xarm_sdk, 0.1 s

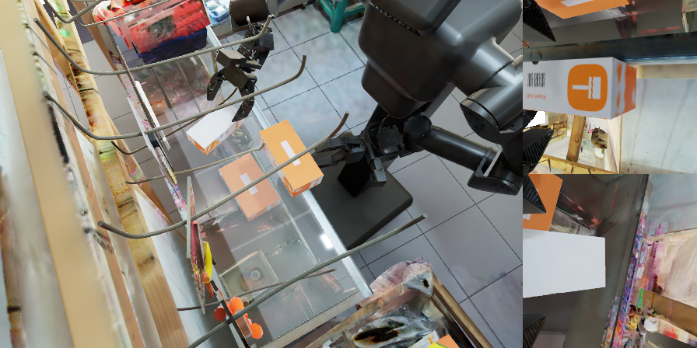R 399 -266 66, 69 12 -71, 17 -98 0, 103. L 250 -5 31, 91 -42 0, 0 0 100, 95. Camera 631 282 956, -23 -32 -92, -82 58 0
right.set_servo_cartesian([399.3, -266.3, 66.2, 179.9, -44.5, 10.2])
right.set_gripper_position(850)
left.set_servo_cartesian([250.1, -5.4, 31.1, 90.1, 0.2, 64.9])
left.set_gripper_position(787)

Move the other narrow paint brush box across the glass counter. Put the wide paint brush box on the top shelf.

right.set_servo_cartesian([421.5, -261.2, 36.7, 180.1, -41.9, 10.0])
left.set_servo_cartesian([258.3, -8.5, 32.1, 89.7, 0.2, 65.0])
left.set_gripper_position(776)
